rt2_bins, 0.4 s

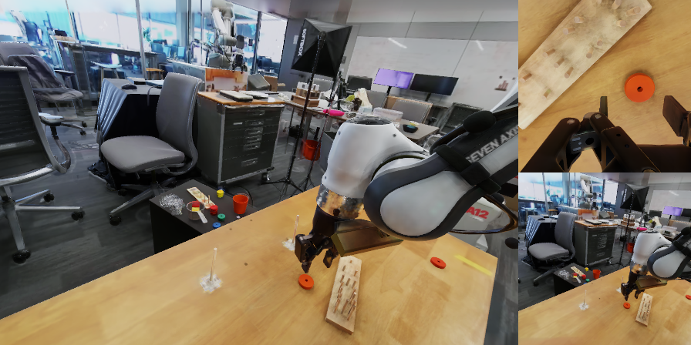R 625 114 60, 1 0 -100, 31 95 1, 58. Camera 447 486 466, 67 -59 -44, -61 -78 12

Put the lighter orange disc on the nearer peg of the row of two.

0 130 133 121 128 128 128 86
